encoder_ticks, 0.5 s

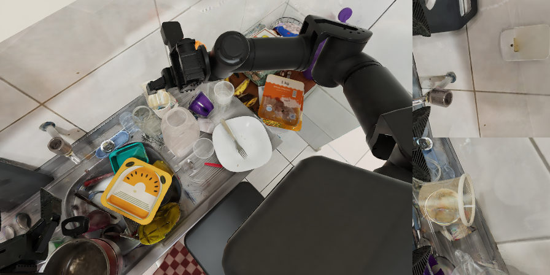R joints -64 -43 67 -104 -138 11 -75, 546 -111 309, 46 11 -88, -31 -91 -27, 90. L joints -2 10 31 -148 -4 71 -51, 480 329 441, 92 -28 -26, -29 -96 1, 95. Camera 175 43 925, 24 -22 -95, -67 -75 0
1315,1557,2805,861,482,2168,1197,90,2023,2163,2397,369,2003,2854,1462,95

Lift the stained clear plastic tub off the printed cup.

1291,1618,2817,932,469,2183,1193,95,2023,2163,2397,369,2003,2854,1462,95
